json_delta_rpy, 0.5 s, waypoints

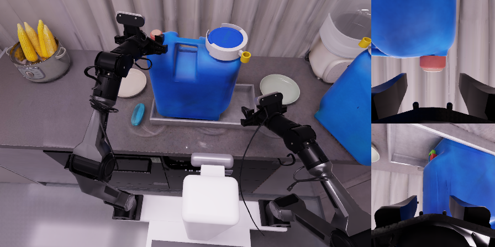R 297 -169 238, 79 35 -50, -40 92 1, 55. L 433 185 425, 92 -25 -30, 26 96 -1, 71. Camera -155 43 857, 52 3 -85, 4 -100 -1

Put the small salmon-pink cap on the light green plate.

{"right": {"position": {"x": 0.0, "y": -0.1, "z": -0.1}, "grip": 0.63}, "left": {"position": {"x": 38.5, "y": -8.8, "z": -17.0}, "rotation": {"roll": -0.2, "pitch": 0.2, "yaw": 0.5}, "grip": 0.84}}
